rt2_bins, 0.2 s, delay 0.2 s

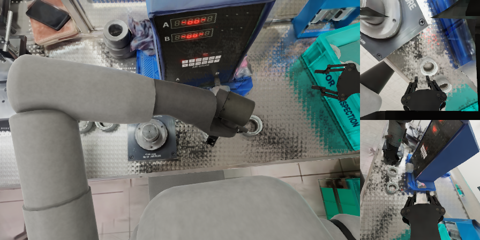R 337 -337 252, 43 79 -44, 82 -14 55, 32. L 258 -74 85, 1 1 -100, 84 -54 0, 28. Camera 131 43 756, 27 -3 -96, -12 -99 0

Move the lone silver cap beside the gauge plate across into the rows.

0 128 128 128 128 128 128 142 131 128 105 126 127 128 157
